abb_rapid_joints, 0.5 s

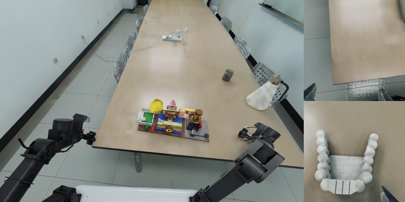R joints -54 115 76 -6 -11 -11, 341 -709 56, 55 -44 -71, -61 -79 1, 87. L joints -9 54 56 -48 2 4, 269 251 203, 66 -15 -73, -24 -97 -2, 67. Camera -64 -69 820, 67 0 -74, 2 -100 2
T_ROB_R: MoveAbsJ [-53.6,115.3,76.3,-5.7,-10.9,-11.4], vmax, fine, tool0;
T_ROB_R: g_MoveTo 87.0;
T_ROB_L: MoveAbsJ [-9.3,53.9,56.4,-48.2,2.2,4.3], vmax, fine, tool0;
T_ROB_L: g_MoveTo 67.5;

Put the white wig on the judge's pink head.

T_ROB_R: MoveAbsJ [-53.0,119.1,78.7,-4.1,-10.1,-10.6], vmax, fine, tool0;
T_ROB_R: g_MoveTo 87.3;
T_ROB_L: g_MoveTo 68.5;
